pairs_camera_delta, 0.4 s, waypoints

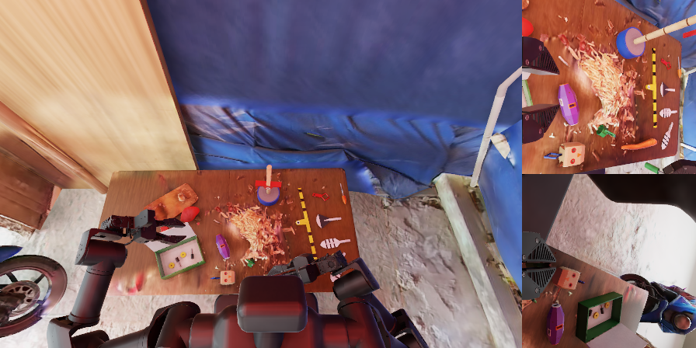R 40 378 997, -78 41 47, -33 -91 25, 6. L -305 222 1036, 65 20 73, 18 90 -40, 37. Camera 1268, -1 -44 -90

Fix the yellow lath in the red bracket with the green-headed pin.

R: position x=+8 y=-44 z=-58 rotation rx=+10.2 ry=-15.0 rz=+6.2 grip=-6 | L: position x=+93 y=+20 z=-43 rotation rx=+6.5 ry=+16.8 rz=+6.8 grip=+1
